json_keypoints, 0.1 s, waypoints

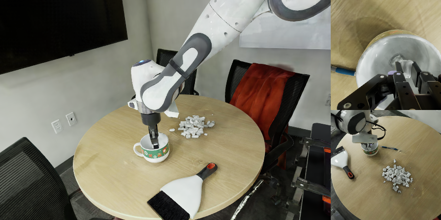R 706 116 77, -2 0 -100, -65 76 1, 18. Camera 267 577 581, 55 -69 -48, -81 -57 -11
{"arm": {"points": [707.4, 115.8, 196.5, 718.1, 101.8, 76.3, 693.0, 131.0, 76.8]}}

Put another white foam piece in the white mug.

{"arm": {"points": [715.2, 112.7, 180.7, 722.3, 103.1, 60.7, 707.5, 120.9, 60.6]}}
